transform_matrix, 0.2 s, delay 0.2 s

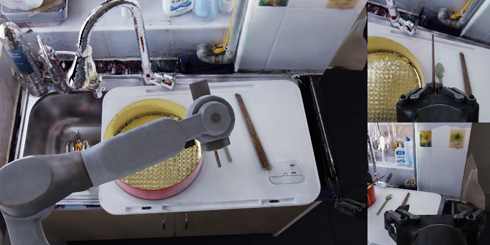R 421 -348 160, 93 24 -27, 25 -97 2, 102. L 590 -24 119, 44 -7 -89, 16 -97 15, 6. Camera 95 64 1095, 46 -2 -89, -5 -100 0
right matrix: 0.257 0.251 0.933 0.421 0.087 -0.968 0.236 -0.348 0.963 0.021 -0.270 0.160; gripper: 0.102
left matrix: 0.882 0.162 0.442 0.590 0.213 -0.975 -0.068 -0.024 0.420 0.154 -0.894 0.119; gripper: 0.006

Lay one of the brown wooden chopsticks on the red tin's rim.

left matrix: 0.892 0.121 0.436 0.565 0.174 -0.981 -0.085 0.089 0.417 0.152 -0.896 0.133; gripper: 0.000
